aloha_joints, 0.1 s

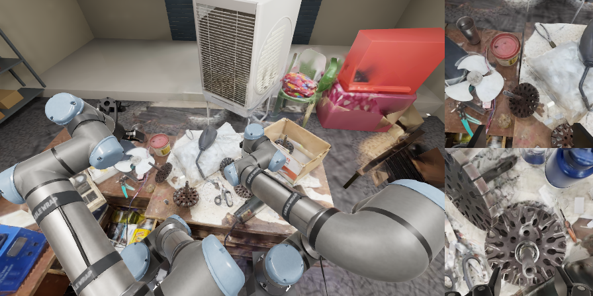R joints -58 -81 -126 -63 90 32, 397 -168 141, 0 0 -100, 0 -100 0, 56. L joints -45 -53 -110 -87 69 42, 375 312 419, 48 -1 -88, -2 -100 1, 87. Camera -126 -59 955, 65 2 -76, 1 -100 -1
[-0.780, -0.923, -1.917, -1.510, 1.208, 0.734, 0.99, -1.009, -1.410, -2.191, -1.108, 1.570, 0.557, 0.64]

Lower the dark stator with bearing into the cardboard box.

[-0.780, -0.923, -1.917, -1.510, 1.208, 0.734, 0.99, -1.015, -1.472, -2.256, -0.985, 1.570, 0.552, 0.64]
